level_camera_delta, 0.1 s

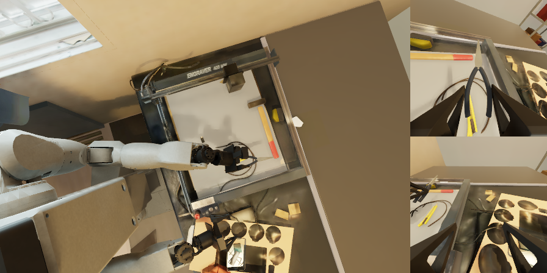R 106 937 -321, 88 36 31, 33 0 -94, 89. L 174 963 -55, 84 53 -11, 7 -31 -95, 52. Camera 1068, 0 100 5, 100 0 0

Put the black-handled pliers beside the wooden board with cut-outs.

R500500500 L537491457497504500459
